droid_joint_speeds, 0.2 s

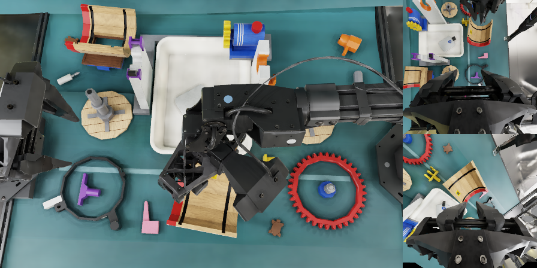R joints 3 21 -18 12 81 -137, -66 14 194, -21 8 -98, -72 66 21, 26. L joints -10 -44 41 5 59 -11, -23 221 252, -1 -57 -82, -100 1 0, 67. Camera -176 0 785, 30 2 -95, 3 -100 -1

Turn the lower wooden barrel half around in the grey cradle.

[0.48, 0.20, -0.32, -0.31, 0.23, -0.49, 0.62, -0.01, -0.01, 0.00, 0.01, -0.01, -0.02, 0.02]
